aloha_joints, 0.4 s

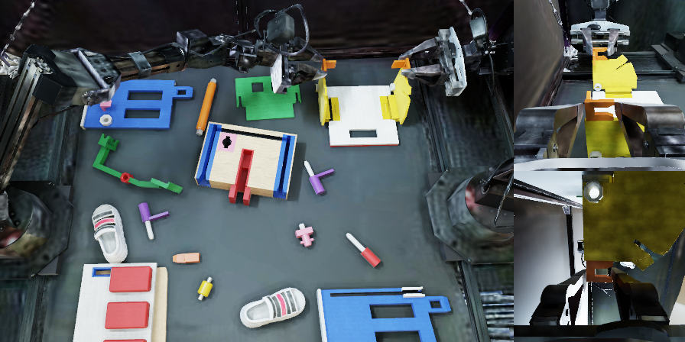R joints -108 28 36 76 97 -156, 312 -353 116, 2 100 -1, -100 2 -1, 29. L joints 38 48 -20 77 -37 -63, 315 -161 116, -1 -97 -26, -100 1 -1, 30. Camera -231 -17 837, 39 0 -92, -3 -100 -1
[0.663, 0.829, -0.348, 1.347, -0.645, -1.100, 0.48, -1.878, 0.491, 0.633, 1.318, 1.687, -2.718, 0.47]

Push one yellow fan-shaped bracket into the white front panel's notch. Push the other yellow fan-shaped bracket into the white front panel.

[0.664, 0.838, -0.351, 1.345, -0.647, -1.097, 0.00, -1.841, 0.482, 0.654, 1.361, 1.679, -2.720, 0.00]
